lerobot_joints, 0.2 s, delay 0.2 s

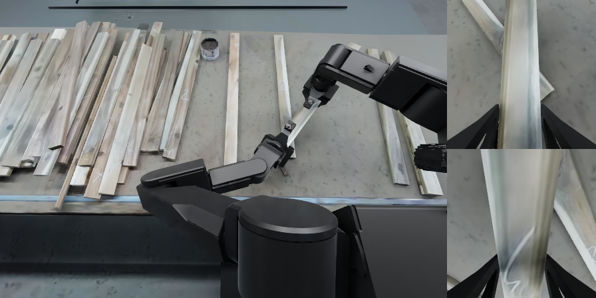R joints -72 6 78 -60 48 90 -22, 534 -61 108, 7 -8 -99, 61 79 -2, 49. L joints 30 -42 -73 124 39 37 -47, 343 86 91, 55 -42 -72, -60 -80 0, 48. Camera -3 277 752, 45 1 -89, 1 -100 -1
{"right_j1.pos": -71.9, "right_j2.pos": 6.1, "right_j3.pos": 78.4, "right_j4.pos": -60.3, "right_j5.pos": 47.9, "right_j6.pos": 89.8, "right_j7.pos": -21.6, "right_grip.pos": 49, "left_j1.pos": 29.6, "left_j2.pos": -42.1, "left_j3.pos": -73.4, "left_j4.pos": 123.5, "left_j5.pos": 39.3, "left_j6.pos": 37.2, "left_j7.pos": -46.9, "left_grip.pos": 48}

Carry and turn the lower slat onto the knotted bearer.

{"right_j1.pos": -71.6, "right_j2.pos": 6.3, "right_j3.pos": 76.3, "right_j4.pos": -52.8, "right_j5.pos": -25.5, "right_j6.pos": 87.4, "right_j7.pos": 54.8, "right_grip.pos": 6, "left_j1.pos": 32.6, "left_j2.pos": -54.7, "left_j3.pos": -69.3, "left_j4.pos": 121.1, "left_j5.pos": 50.8, "left_j6.pos": 16.0, "left_j7.pos": -36.4, "left_grip.pos": 5}
